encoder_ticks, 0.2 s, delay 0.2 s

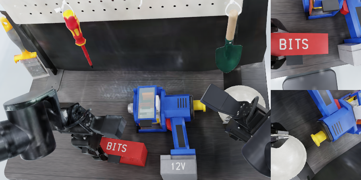R joints -34 -36 58 -66 -10 27 30, 528 -251 46, 38 29 -88, 85 -48 21, 5. L joints -47 24 -83 -71 1 32 -50, 443 74 45, -3 -26 -96, -100 10 0, 44. Camera 154 -200 856, 49 23 -84, 12 -97 -19
1659,1636,2704,1301,1933,2353,2389,5,1509,2318,1104,1237,2056,2410,1474,44

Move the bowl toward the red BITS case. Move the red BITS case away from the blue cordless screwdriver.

1657,1610,2699,1241,1923,2392,2395,0,1509,2318,1104,1237,2056,2410,1474,0
